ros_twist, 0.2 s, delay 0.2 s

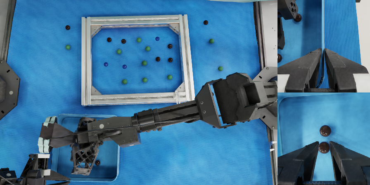R -177 165 28, -24 36 -90, 97 -2 -26, 14. L -258 193 62, 0 -73 -68, -100 0 0, 3. Camera -159 11 791, 21 -3 -98, 2 -100 3

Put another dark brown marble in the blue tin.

right_twist: {linear: {x: -0.001, y: -0.001, z: 0.001}, angular: {x: 0.00, y: 0.00, z: 0.00}}
right_gripper: {position: 0.000}
left_twist: {linear: {x: 0.000, y: 0.000, z: 0.000}, angular: {x: 0.00, y: 0.00, z: 0.00}}
left_gripper: {position: 0.000}
